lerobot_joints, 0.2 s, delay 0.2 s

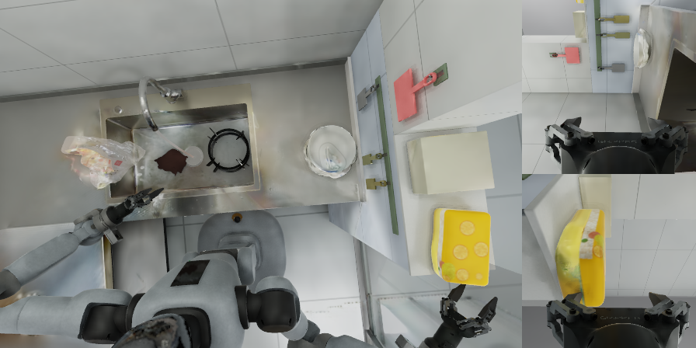R joints -106 75 150 112 -5 33 -60, -1 -732 455, 78 -63 0, 0 0 100, 101. L joints 104 14 -5 -115 41 -10 -61, 332 168 212, 44 -90 0, 0 0 -100, 102. Camera 301 -244 1191, 5 4 -100, -9 -99 -5
{"right_j1.pos": -106.4, "right_j2.pos": 75.1, "right_j3.pos": 150.4, "right_j4.pos": 111.5, "right_j5.pos": -5.5, "right_j6.pos": 33.3, "right_j7.pos": -59.8, "right_grip.pos": 99, "left_j1.pos": 104.4, "left_j2.pos": 13.7, "left_j3.pos": -4.8, "left_j4.pos": -115.0, "left_j5.pos": 41.2, "left_j6.pos": -9.9, "left_j7.pos": -61.1, "left_grip.pos": 100}

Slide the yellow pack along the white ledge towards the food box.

{"right_j1.pos": -105.1, "right_j2.pos": 73.7, "right_j3.pos": 148.3, "right_j4.pos": 112.8, "right_j5.pos": -8.2, "right_j6.pos": 31.4, "right_j7.pos": -58.7, "right_grip.pos": 100, "left_j1.pos": 104.4, "left_j2.pos": 13.7, "left_j3.pos": -4.8, "left_j4.pos": -115.0, "left_j5.pos": 41.2, "left_j6.pos": -9.9, "left_j7.pos": -61.1, "left_grip.pos": 100}
